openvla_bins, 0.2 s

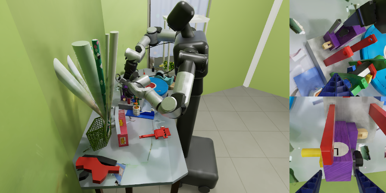R -166 -78 1391, -25 76 59, -20 56 -81, 52. L -111 -25 1268, -31 14 94, 59 -74 31, 0. Camera 886, 0 -82 -57

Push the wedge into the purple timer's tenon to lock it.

128 113 119 128 128 128 129 128 128 128 128 128 128 0
